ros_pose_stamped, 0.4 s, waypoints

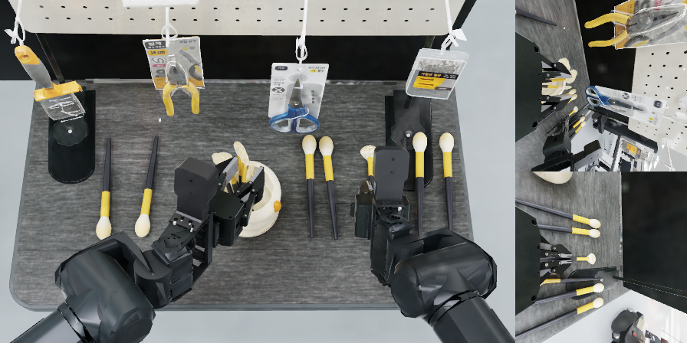R 578 -178 23, 69 1 -73, 2 -100 0, 7. L 544 30 158, 82 -40 -40, -38 -92 13, 36. Camera 132 -9 1143, 39 2 -92, 5 -100 0
right_pose: {position: {x: 0.5778, y: -0.1784, z: 0.0233}, orientation: {x: -0.929, y: -0.012, z: -0.370, w: 0.003}}
right_gripper: {position: 0.0068}
left_pose: {position: {x: 0.5443, y: 0.0302, z: 0.1584}, orientation: {x: 0.826, y: -0.130, z: 0.524, w: 0.160}}
left_gripper: {position: 0.0357}

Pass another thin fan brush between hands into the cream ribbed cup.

right_pose: {position: {x: 0.4852, y: -0.1271, z: 0.1382}, orientation: {x: -0.842, y: -0.025, z: -0.526, w: 0.117}}
right_gripper: {position: 0.0000}
left_pose: {position: {x: 0.5095, y: 0.0363, z: 0.2177}, orientation: {x: 0.840, y: -0.145, z: 0.486, w: 0.195}}
left_gripper: {position: 0.0364}
